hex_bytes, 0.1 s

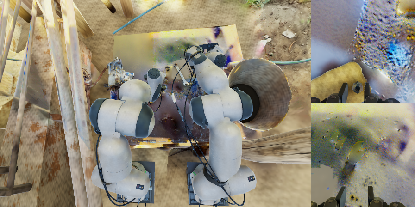R 274 1023 708, -6 79 61, 99 0 11, 35. L -51 1113 480, 0 99 11, 96 -3 27, 27. Camera 1150, -5 94 34, 100 6 0

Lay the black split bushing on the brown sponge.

8008008008008008009BE84E82D74F7FD7F084E5D3
